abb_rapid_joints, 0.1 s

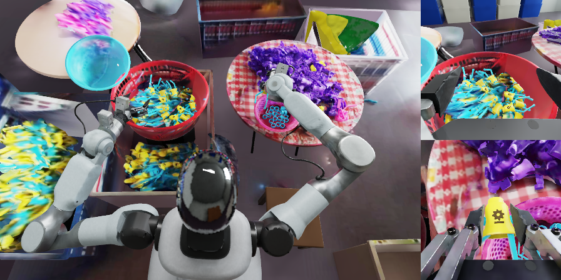R joints -122 -46 98 84 152 -27 54, 708 -250 127, 64 -3 -77, -19 -97 -13, 33. L joints 83 -16 -71 -124 -87 34 -10, 540 330 215, 93 -25 -25, -27 -96 -2, 92. Camera -100 -6 1044, 47 1 -88, 6 -100 2
T_ROB_R: MoveAbsJ [-122.3,-45.8,98.3,83.6,152.5,-27.4,54.1], vmax, fine, tool0;
T_ROB_R: g_MoveTo 32.7;
T_ROB_L: MoveAbsJ [83.1,-16.4,-71.0,-124.4,-87.5,33.8,-10.1], vmax, fine, tool0;
T_ROB_L: g_MoveTo 92.2;

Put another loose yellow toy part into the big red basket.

T_ROB_R: MoveAbsJ [-123.2,-47.5,98.8,85.3,151.7,-26.2,52.5], vmax, fine, tool0;
T_ROB_R: g_MoveTo 0.0;
